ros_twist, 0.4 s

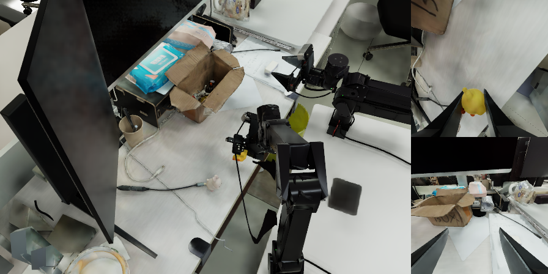R 250 -307 153, 100 -4 -9, -5 -100 -4, 87. L 252 8 53, 51 -10 -85, -80 -42 -43, 34. Camera 61 622 990, 27 -53 -81, -89 -46 0

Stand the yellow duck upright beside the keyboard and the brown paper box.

right_twist: {linear: {x: 0.000, y: 0.000, z: 0.000}, angular: {x: 0.00, y: 0.00, z: 0.00}}
right_gripper: {position: 0.087}
left_twist: {linear: {x: 0.033, y: -0.018, z: -0.006}, angular: {x: -0.87, y: -0.48, z: 0.61}}
left_gripper: {position: 0.000}
